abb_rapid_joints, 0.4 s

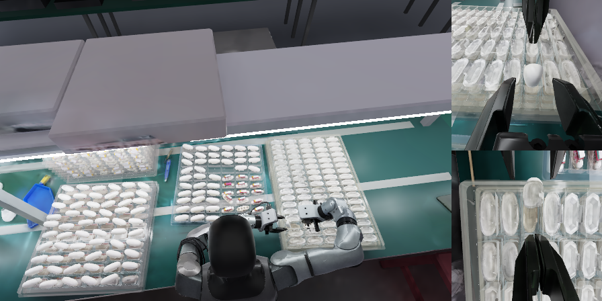R joints -60 -104 80 15 42 -31 68, 194 -296 131, 2 42 -91, 100 -6 0, 0. L joints -64 9 -69 12 -45 16 -17, 195 -215 117, -5 -96 -29, -100 5 2, 40. Camera -89 20 1079, 57 -3 -82, -9 -100 -3
T_ROB_R: MoveAbsJ [-59.8,-104.2,80.4,14.5,42.0,-30.8,68.0], vmax, fine, tool0;
T_ROB_R: g_MoveTo 0.0;
T_ROB_L: MoveAbsJ [-64.4,9.0,-69.2,12.1,-44.6,15.7,-16.6], vmax, fine, tool0;
T_ROB_L: g_MoveTo 40.5;

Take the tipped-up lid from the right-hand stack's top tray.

T_ROB_L: MoveAbsJ [-64.8,6.5,-69.7,16.0,-43.6,14.6,-17.2], vmax, fine, tool0;
T_ROB_L: g_MoveTo 39.6;
